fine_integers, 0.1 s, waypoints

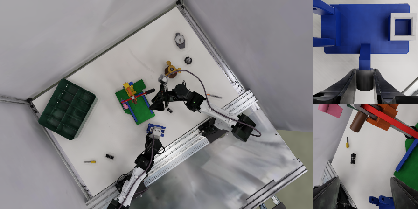R 297 -50 237, 50 83 -26, 42 -49 -77, 63. L 135 51 78, 40 -47 -79, -73 -68 4, 18. Camera 205 -15 1425, 6 -4 -100, -56 -83 0
29653,-4973,23745,-19118,-1090,-8266,6314,13461,5051,7800,25016,-10705,8369,1799

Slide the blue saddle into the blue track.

29264,-7149,20113,-17963,-3260,-8935,6340,15285,4921,10354,26743,-7379,9206,0
